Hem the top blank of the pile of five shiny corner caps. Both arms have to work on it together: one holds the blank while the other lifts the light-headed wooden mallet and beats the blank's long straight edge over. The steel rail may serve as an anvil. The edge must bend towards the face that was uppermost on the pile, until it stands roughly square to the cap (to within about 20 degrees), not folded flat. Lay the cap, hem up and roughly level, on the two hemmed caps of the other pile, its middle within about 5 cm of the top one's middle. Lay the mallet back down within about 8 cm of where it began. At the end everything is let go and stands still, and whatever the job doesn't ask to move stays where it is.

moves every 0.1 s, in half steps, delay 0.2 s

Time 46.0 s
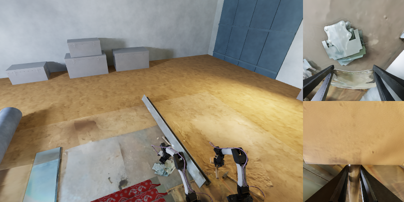C532 R680878517495600503596506472025 L540867528498598519566487574085

R482474529501474512490 L592398552565550491490
R482474529501474512490 L594392550567550494490
R482474529501474512490 L595388546569550494490
R481474531501474514490 L595386542569550492490
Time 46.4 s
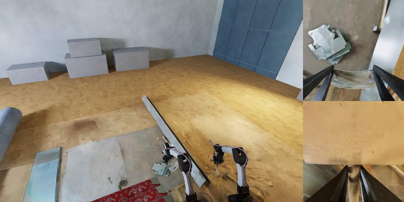C532 R678873522491600504598510483025 L552855529509590542577467554085

R481474533501474514490 L595386540569550492490
R481472531501474514490 L601390539569552492490
R479472530503474514490 L607394535569552492490
R478472528503472516490 L606406531569552496490
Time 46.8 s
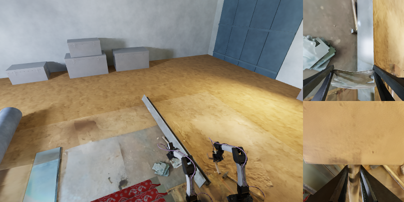C532 R677869526487599503599513495025 L564841531523576561583453528085

R477472530503472516490 L602414529570552498490
R477472530503472516490 L596424526570554502490
R477472530501474516490 L592428526572554504490
R477470530501474516490 L594430524574554506490
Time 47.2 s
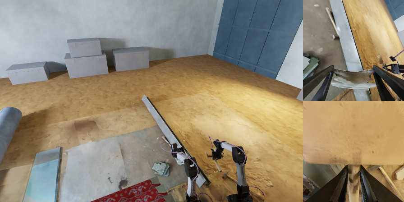C532 R675865531483599503598517507025 L579833532539559571584446498085

R477470530501474518490 L597432518576554508490
R476472526501474518490 L599434516576554508490
R476472524501474518490 L599440514576554508490
R476474524501474516490 L599448512576554506490
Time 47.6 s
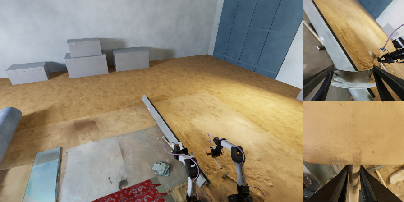C532 R674861536479598502596520519025 L591829533555541573581451467085

R476474522501476516490 L598464506572552506490
R476476522501476518490 L598470500570552508490
R476476520501478518490 L596466498572552508490
R476476522501478518490 L589462495568548508490
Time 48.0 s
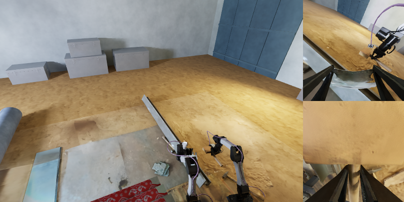C532 R672858540476597501593522530025 L604825535570522568571465438085

R474476520501478518490 L579462494566544507490
R474476520501478518490 L562458497558536505490
R474476518501478518490 L550458496554532504490
R477482510499484518490 L533466495540522503490
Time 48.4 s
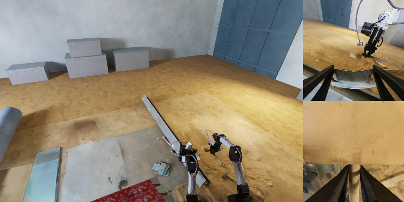C532 R671855544474596500589524539025 L616825535582509556557481420085

R482488502497488516490 L523474494530516504490
R484494495495494514490 L515480493524512504490
R484494497497496514490 L512484495520510504490
R484494501499498514490 L512486495520508504490
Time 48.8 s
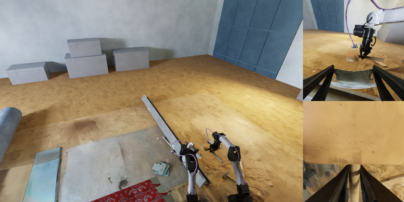C532 R670853547472596498585526545025 L620823535586503551551491414085

R482494502501498514490 L512486497518508503490
R484494503501498512490 L510490497516506501490
R488496503501498508490 L506494499510504501490
R492496503
